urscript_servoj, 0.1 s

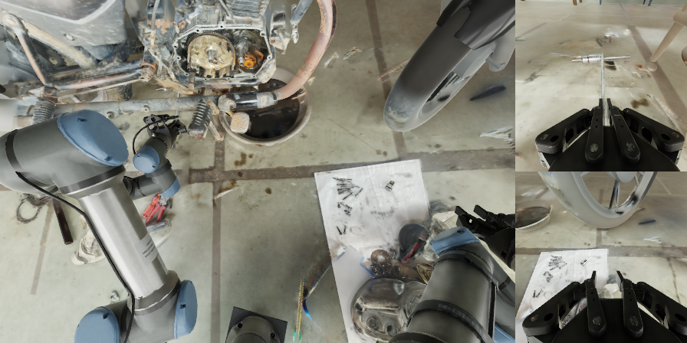R joints -138 -122 -102 -24 127 -57, 479 -650 208, 65 18 -74, 27 -96 0, 41. L joints -60 -145 -118 44 79 7, 661 331 39, 75 20 -63, 28 -96 2, 10. Camera 279 -199 918, 26 16 -95, 23 -97 -10
servoj([-2.4014, -2.1321, -1.7791, -0.4117, 2.2226, -0.9871]) # right
rq_move(134) # right
servoj([-1.0480, -2.5376, -2.0662, 0.7645, 1.3738, 0.1222]) # left
rq_move(226) # left

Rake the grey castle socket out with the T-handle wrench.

servoj([-1.0162, -2.4396, -2.2372, 0.7709, 1.3543, 0.1541]) # left
rq_move(255) # left
